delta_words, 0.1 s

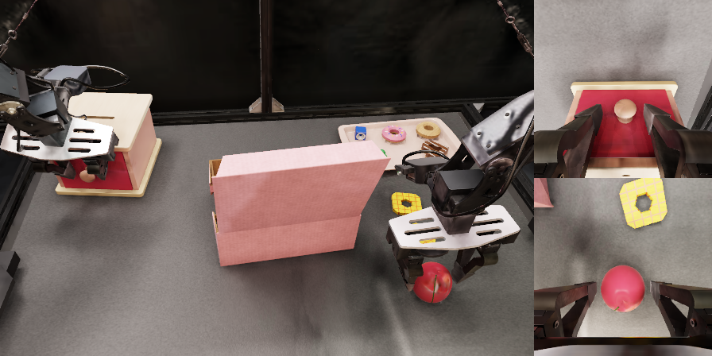R 221 499 332, 1 100 0, 99 -1 16, 62. L -283 464 505, 3 90 43, -100 0 6, 43. Camera 530, 0 69 73, 100 0 0

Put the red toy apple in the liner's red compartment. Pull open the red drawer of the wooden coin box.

R right 0 tipaway 0 open 1 L left 1 down 2 tipaway 0 open 1
